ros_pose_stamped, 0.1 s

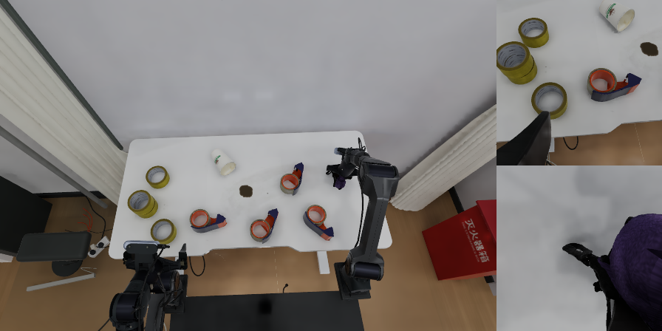R 416 -389 62, 8 -3 -100, -28 -96 1, 25. L 85 292 356, 72 -8 -68, -8 -100 2, 124. Camera -100 35 1180, 47 -1 -88, -6 -100 -2
right_pose: {position: {x: 0.4158, y: -0.3891, z: 0.0622}, orientation: {x: 0.989, y: -0.141, z: 0.040, w: 0.010}}
right_gripper: {position: 0.0246}
left_pose: {position: {x: 0.0852, y: 0.2916, z: 0.3561}, orientation: {x: 0.917, y: -0.033, z: 0.396, w: 0.027}}
left_gripper: {position: 0.1241}

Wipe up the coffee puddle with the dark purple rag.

right_pose: {position: {x: 0.4034, y: -0.3127, z: 0.0981}, orientation: {x: 0.998, y: -0.040, z: 0.040, w: 0.006}}
right_gripper: {position: 0.0118}
